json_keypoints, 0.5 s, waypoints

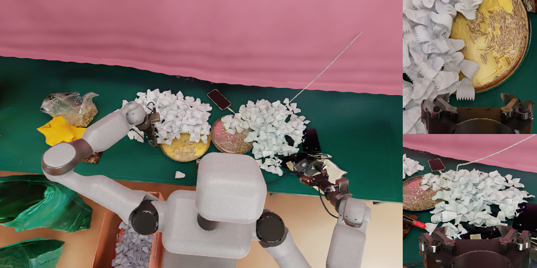R 300 -448 181, 75 31 -58, 39 -92 1, 88. L 434 285 70, 5 -22 -97, -97 -23 1, 88. Camera -116 31 1236, 46 2 -89, 8 -100 2
{"right": {"points": [209.4, -484.8, 250.9, 279.0, -398.0, 180.7, 320.8, -497.4, 182.0]}, "left": {"points": [428.4, 311.6, 186.7, 381.4, 272.8, 70.2, 486.3, 297.3, 69.5]}}

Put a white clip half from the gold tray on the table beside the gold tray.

{"left": {"points": [439.7, 308.9, 190.0, 389.8, 283.2, 71.0, 495.8, 302.8, 71.1]}}
